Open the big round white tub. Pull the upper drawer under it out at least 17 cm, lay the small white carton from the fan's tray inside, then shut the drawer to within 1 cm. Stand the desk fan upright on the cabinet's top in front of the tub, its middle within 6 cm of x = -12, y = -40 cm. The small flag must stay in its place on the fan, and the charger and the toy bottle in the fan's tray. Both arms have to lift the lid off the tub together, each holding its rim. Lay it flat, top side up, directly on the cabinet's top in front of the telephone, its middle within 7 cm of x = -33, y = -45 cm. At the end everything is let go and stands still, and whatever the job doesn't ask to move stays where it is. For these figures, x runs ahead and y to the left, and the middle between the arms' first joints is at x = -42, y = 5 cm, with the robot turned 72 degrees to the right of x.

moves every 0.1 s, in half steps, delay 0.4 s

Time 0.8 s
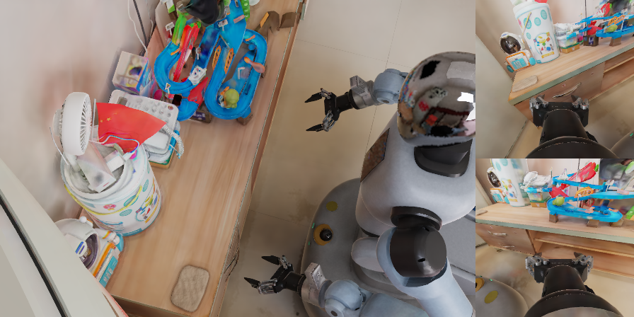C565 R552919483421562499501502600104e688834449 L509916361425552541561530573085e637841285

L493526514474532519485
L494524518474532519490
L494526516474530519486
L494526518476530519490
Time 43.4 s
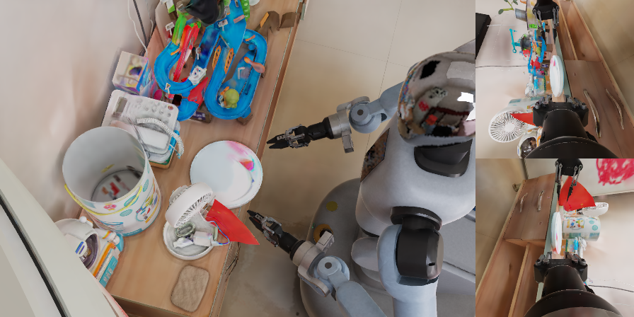C565 R522904452405526483474404494038e670836483 L509905397427527563517596479037e603849274

hold
hold
hold
hold
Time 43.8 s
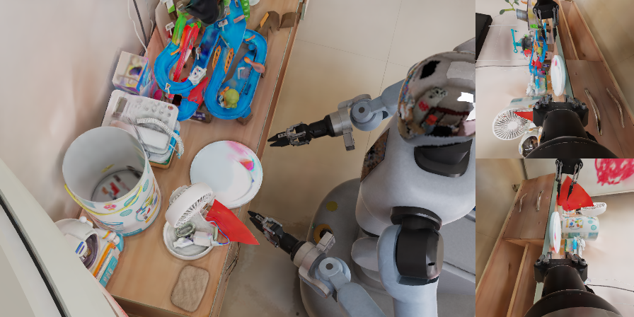C565 R522902452405526483474404494038e671835484 L510903396427527563517596479037e603848272

hold
hold
hold
hold
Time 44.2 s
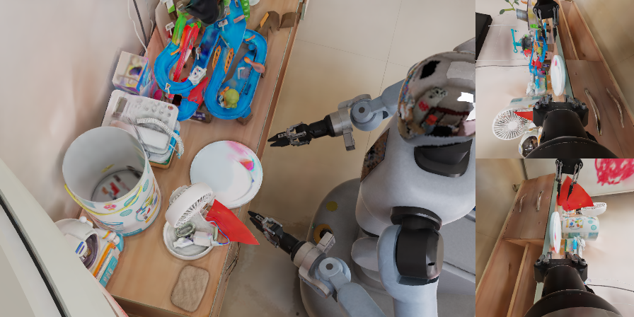C565 R522902452405526483474404494038e671834484 L510903396427527563518596479037e603848272

hold
hold
hold
hold
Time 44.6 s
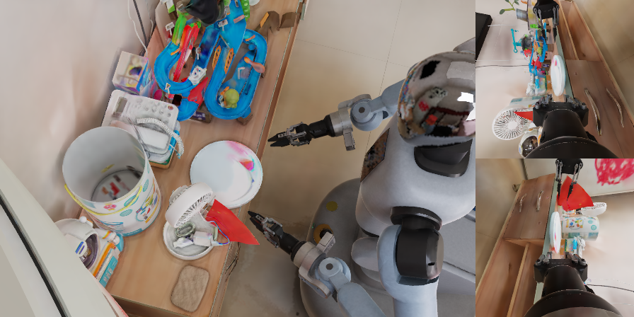C565 R523902452405526483474404494038e671834484 L510903396427527563518596479037e603848272

done
